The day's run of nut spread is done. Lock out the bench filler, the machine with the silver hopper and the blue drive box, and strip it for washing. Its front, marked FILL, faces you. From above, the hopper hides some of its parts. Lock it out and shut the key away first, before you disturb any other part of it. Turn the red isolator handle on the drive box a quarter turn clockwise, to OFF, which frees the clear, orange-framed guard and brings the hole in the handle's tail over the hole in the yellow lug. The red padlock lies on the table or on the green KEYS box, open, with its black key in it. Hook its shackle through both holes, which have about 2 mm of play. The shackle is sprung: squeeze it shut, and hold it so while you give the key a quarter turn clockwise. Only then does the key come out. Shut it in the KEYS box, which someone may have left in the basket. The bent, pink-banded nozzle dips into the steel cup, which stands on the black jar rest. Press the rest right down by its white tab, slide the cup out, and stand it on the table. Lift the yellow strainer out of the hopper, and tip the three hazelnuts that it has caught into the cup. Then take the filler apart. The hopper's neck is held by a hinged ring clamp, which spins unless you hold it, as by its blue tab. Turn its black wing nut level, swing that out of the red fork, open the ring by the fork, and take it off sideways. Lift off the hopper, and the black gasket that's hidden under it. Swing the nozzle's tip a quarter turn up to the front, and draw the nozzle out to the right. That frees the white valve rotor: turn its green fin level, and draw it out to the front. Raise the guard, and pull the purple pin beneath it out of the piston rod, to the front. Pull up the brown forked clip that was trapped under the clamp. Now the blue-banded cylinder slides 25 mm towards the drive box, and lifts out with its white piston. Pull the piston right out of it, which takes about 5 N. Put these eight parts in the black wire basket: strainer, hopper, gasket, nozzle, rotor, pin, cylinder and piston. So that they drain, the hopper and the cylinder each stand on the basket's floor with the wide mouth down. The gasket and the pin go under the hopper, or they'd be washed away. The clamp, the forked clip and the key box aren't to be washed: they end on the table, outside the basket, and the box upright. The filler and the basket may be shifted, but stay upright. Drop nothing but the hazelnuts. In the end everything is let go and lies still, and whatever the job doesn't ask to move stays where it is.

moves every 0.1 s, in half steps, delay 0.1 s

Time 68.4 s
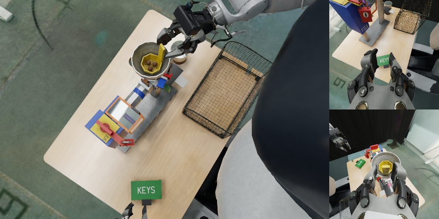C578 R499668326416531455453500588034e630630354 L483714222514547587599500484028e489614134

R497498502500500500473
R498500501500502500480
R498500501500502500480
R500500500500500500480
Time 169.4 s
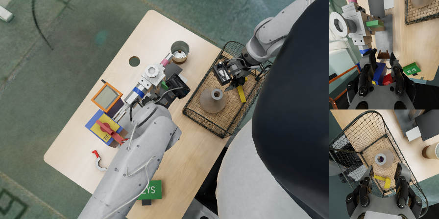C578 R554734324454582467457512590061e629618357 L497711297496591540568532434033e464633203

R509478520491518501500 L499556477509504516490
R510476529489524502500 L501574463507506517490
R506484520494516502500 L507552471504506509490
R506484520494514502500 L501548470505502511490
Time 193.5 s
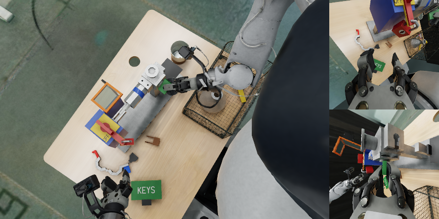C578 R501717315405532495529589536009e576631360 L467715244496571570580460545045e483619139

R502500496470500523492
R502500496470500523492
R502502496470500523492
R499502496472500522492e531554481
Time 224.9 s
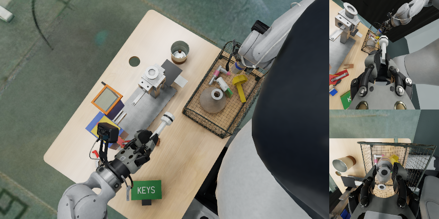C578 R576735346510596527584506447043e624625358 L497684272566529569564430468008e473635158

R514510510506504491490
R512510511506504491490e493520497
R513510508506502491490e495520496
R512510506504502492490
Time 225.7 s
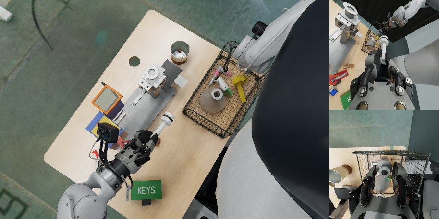C578 R581738349522592532582500443043e621631359 L497684272566529569564430468008e473635158

hold
hold
hold
R500526500
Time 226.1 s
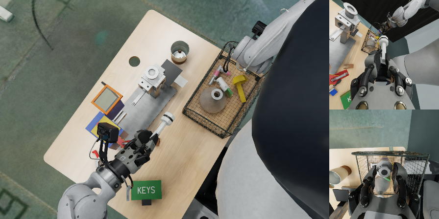C578 R581739349523592533582500443043e620632359 L497684272566529569564430468008e473635158

R500546500501500502490
R504544495
R504538495
R501534497
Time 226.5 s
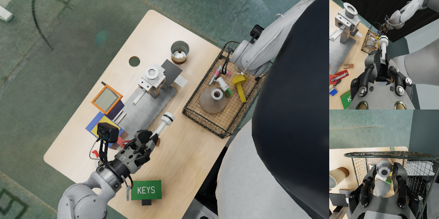C578 R581746349522592533582501443043e618635358 L497684272566529569564430468008e473635158

R502530499
R502524499
R502520499
R500510500
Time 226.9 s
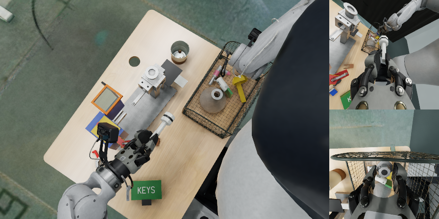C578 R581751349522592533582501443043e616638358 L497684272566529569564430468008e473635158

R500510500
R500514500
R502516499
R501516497
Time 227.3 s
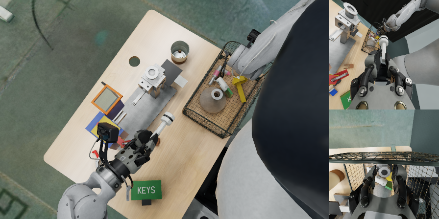C578 R581753349522592533582501443043e615639357 L497684272566529569564430468008e473635158

R501510497500498500514
R502504499500498500513
R502500499500500500511
hold
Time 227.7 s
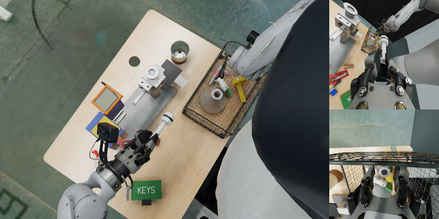C578 R581755349522592533582501443054e614640357 L497684272566529569564430468008e473635158

hold
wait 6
R500472500 L497496502493490497492
R498442501 L493492505487480495492
R492436503501498502500 L495488503487482495492
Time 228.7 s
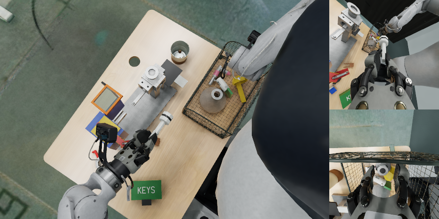C578 R582751348523592533582500443055e615639358 L495684273562531572565428475008e473634157

R471442503502488506507 L501488504487482495492
R454444500500478510507 L503488508484480494492
R451450502500478510500 L505486507487484495492
R455456502501474512507 L510484510483482493492
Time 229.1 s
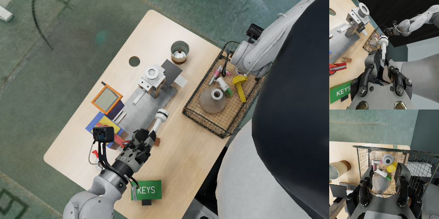C578 R576740348516592535588503452061e619633359 L495682274553538576564424493008e474630153

R454456500502466513506 L512482514477476491492
R464460498500464514509 L524478517477476491492
R474468498500464514506 L528480520477476491492
R486474500501464512508 L536482521476478490492
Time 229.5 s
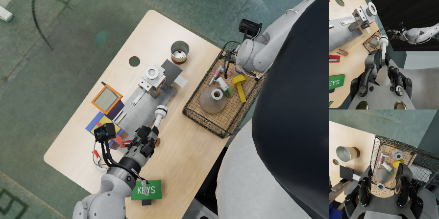C578 R568732348498593537596512474070e623627358 L496681277542548577559421518008e474628152

R488476501502464511505 L541482525476480490492
R495478503504464512507 L548484528476480490492
R499482503502464513505 L551486528476480490492
R507486503502464511506 L556492529475480488492
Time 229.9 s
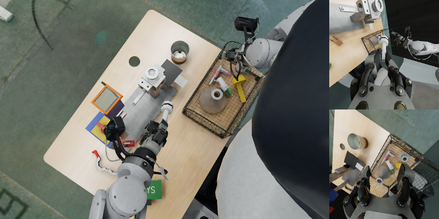C578 R564728347479591535598522501078e630620356 L503679281532561572547423543008e472631157

R506486505504464509500 L559494530476480490492e493558568
R508488504502464511506 L562500530476482490492e500568578
R509488506502466511505 L568502531476480487492
R514490510503466508506 L568510531476478487492
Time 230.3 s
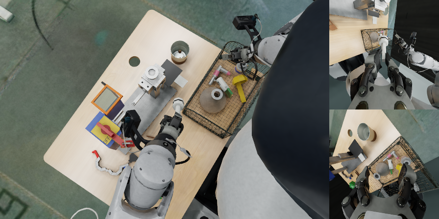C578 R563725347462588528591531528085e637611353 L512680286526573564533431565008e471640170

R512490511504464509500 L567516527475480488492e468486609
R512490514506464508500 L562530523470478492492e486500610
R515492514506464508500 L563536525471478493492
R510490515505464511500 L566542522473478489492
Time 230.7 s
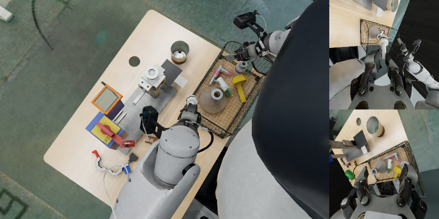C578 R564722347448584518577537551090e640604350 L524684291521582554515443581008e468643190

R513492515506464508500e498472497 L565546521475476488492e517510595
R510496515505480504500e494482502 L541530510484486494492e498482564
R511498512505480504500 L533532509486488500492
R506492508503470508500 L536544514481478496492
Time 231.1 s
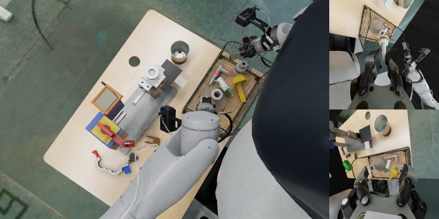C578 R565720349440580508562540567090e641600349 L534692294520588544499456590008e471645206

R506496513503478505500 L540536509485486493492e516502552
R506494515505480504500 L536540507487484495492e516500545
R504490509505472507500 L535552508482478498492
R505494514505478507500 L535546505485484496492
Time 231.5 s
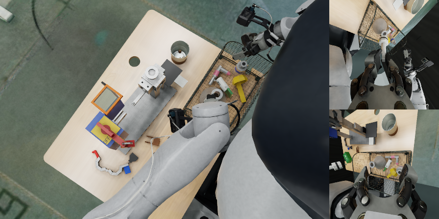C578 R565719349436576498547542578090e641598348 L540700296517592536484466593008e475647215

R506494515505478507500 L534548503487484495492
R504492512505472507500 L532558504483478497492e533514538
R503494515505478504500 L536552502483484497492e527504540
R502492513505478507500 L528554502486484497492
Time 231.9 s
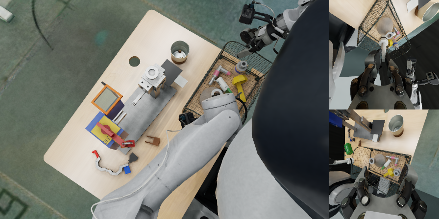C578 R566717351433574488530542586090e641598348 L547710297515595528470477593008e482651222

R500490510504472509500 L525564505486478497492
R499492516505476507500 L528562498486480497492
R496496512504490502500 L528560498484482499492e536514524
R497498507 L526566499484480499492e539512524
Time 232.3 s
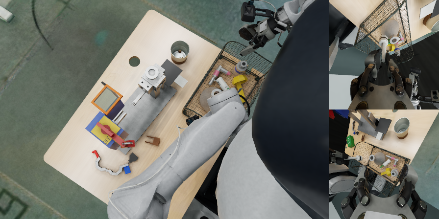C578 R567715353433571478514541590090e640599349 L551722298514597521456487589008e489655227

L523564499486480497492
L523566494486480497492
L524570496486480497492
L522566497487482499492
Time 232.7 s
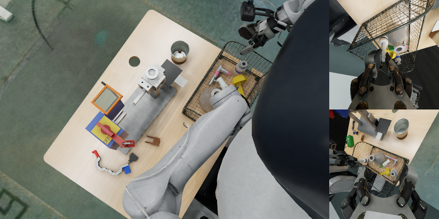C578 R567715353433571479514541590090e640599349 L554734298512598514443496582008e496658230

L515538497493490500492
L509530499
L507534500
L504536495
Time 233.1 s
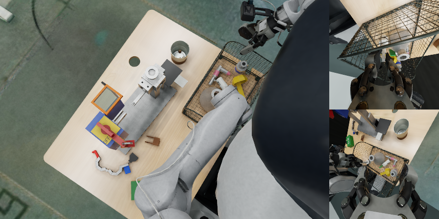C578 R567715353433571479514540590090e640599349 L556743298512599511438499578008e502660231

L505528497497500499492
L506522498
L506516498
L506514498
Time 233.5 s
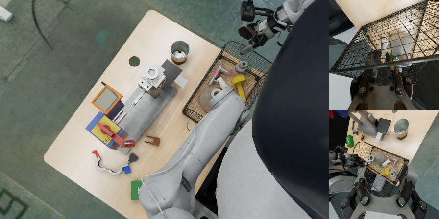C578 R566715353433571479514540590090e640599349 L556748298512599509437500578008e504661231

L504514499
L506514498e514512493
L506516498e515514490
L506512498
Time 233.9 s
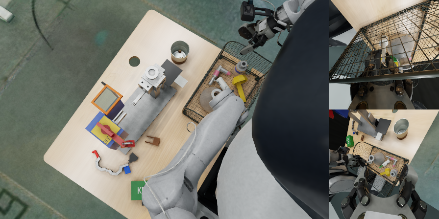C578 R566715353433571479514540590090e640599349 L556751298512599510438500578008e506662231

L503506501500500500518
L506500501502500499518
L504500499502500499515
L504500499
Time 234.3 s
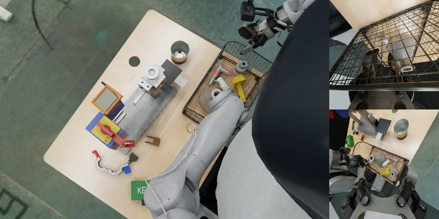C578 R566715353433571479514540590090e640599349 L557752298512599510437500578023e507663230

hold
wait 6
L500464500
L497430499
L480410502494500502517
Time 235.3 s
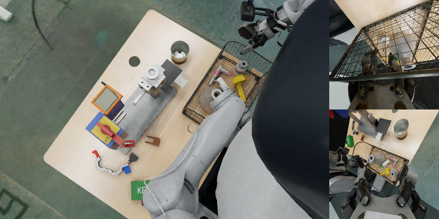C578 R566715353433571479514540590090e640599349 L557748297512599509437500578025e506663230

L461410500489498505517
L451432485492500506531
L450456466495504503522
L452474458495504503513
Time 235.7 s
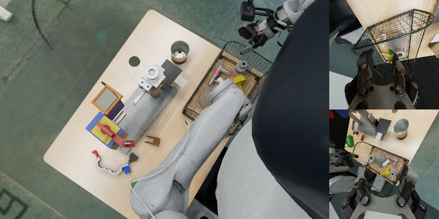C578 R566715353433571479514540590090e640599349 L551733294510599503438503578053e498659230

L455486456499502503521e438470477
L455496449504504502519e431466470
L448504446503506505512
L449510448504502502512
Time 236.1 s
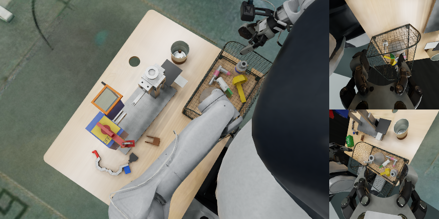C578 R566715353433571479514540590090e640599349 L543731285509600503439502580078e487655223

L452514451504500499510
L451516454503500501507e453472457
L468510471e466470482
L468506488502500499500
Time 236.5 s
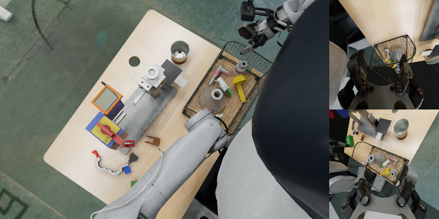C578 R566715353433571479514540590090e640599349 L534733276509599506440500580088e479652214

L468506496
L465506495502496499500
L472504498
L474502498502498499500
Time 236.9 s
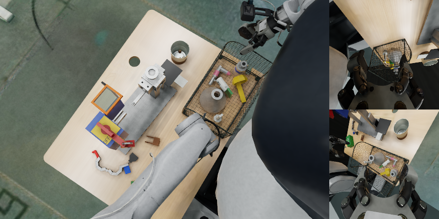C578 R566715353433571479514540590090e640599349 L529735275510599508439500579089e476650211

L480502499
L481502501502498499500
L481502501
L478502500502498499500e490488492
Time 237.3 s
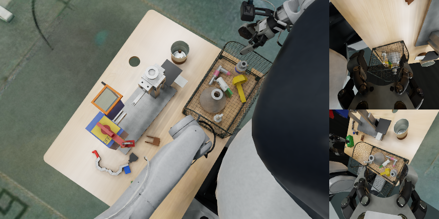C578 R566715353433571479514540590090e640599349 L526735274512599509438500579089e474649208

L483500500
L489502498
L494502499
hold
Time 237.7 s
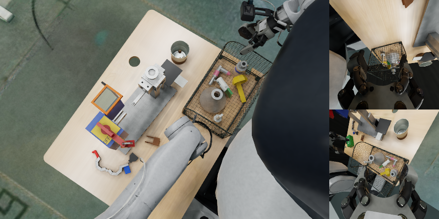C578 R566715353433571479514540590090e640599349 L524735275512599510438500578089e473648208

hold
hold
hold
hold
